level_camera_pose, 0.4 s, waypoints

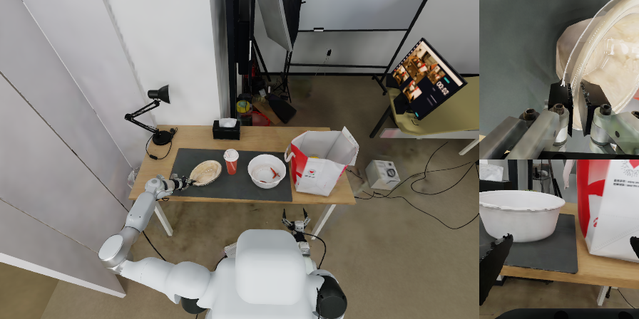R 290 1063 525, -1 -2 100, 100 -8 1, 101. L -280 1128 734, 54 65 53, 46 -76 46, 10. Camera 1179, 0 78 63, 100 0 0
R572766381499498600600492501101 L430782433554565553546424546010

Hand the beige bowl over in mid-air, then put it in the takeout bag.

R572765382498499600600492502062 L430781432554565554547424544006
